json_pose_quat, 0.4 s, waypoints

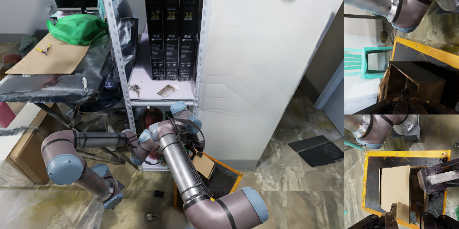R 351 -133 544, 3 -42 -91, -6 90 -43, 34. L 301 -131 493, 27 -82 -50, -16 47 -87, 0. Camera -258 -392 1472, 59 41 -70, 58 -82 0
{"right": {"position": [0.351, -0.133, 0.544], "rotation": [0.007, -0.034, 0.975, -0.218], "gripper": 0.034}, "left": {"position": [0.301, -0.131, 0.493], "rotation": [0.078, -0.138, 0.854, -0.495], "gripper": 0.000}}

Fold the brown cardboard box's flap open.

{"right": {"position": [0.352, -0.157, 0.553], "rotation": [0.007, -0.034, 0.976, -0.216]}, "left": {"position": [0.302, -0.133, 0.492], "rotation": [0.077, -0.136, 0.854, -0.496]}}
